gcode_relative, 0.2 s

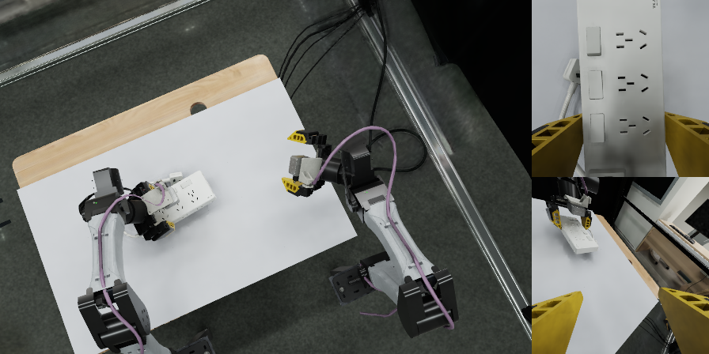R 338 -192 196, 64 66 -39, 76 -49 42, 94. L 380 149 64, -5 -46 -89, -99 -8 10, 86. Camera 125 -34 1295, 18 -8 -98, -42 -91 0

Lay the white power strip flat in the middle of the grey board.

T1 G91 G1 X0.2 Y-0.2 Z0.1 A0.1 B-0.1 C-0.1 S94.4
T2 G91 G1 X-8.5 Y-1.7 Z-12.5 A2.1 B-2.0 C-2.2 S46.0
